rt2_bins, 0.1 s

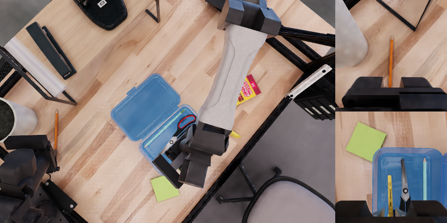R -203 19 38, 4 33 -94, 99 -13 -1, 22. L 107 325 14, 43 -36 -83, -74 -66 -9, 5. Camera -113 19 723, 3 -5 -100, -76 -64 1

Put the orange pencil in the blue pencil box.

0 128 128 128 128 128 128 181 128 127 129 128 128 128 255
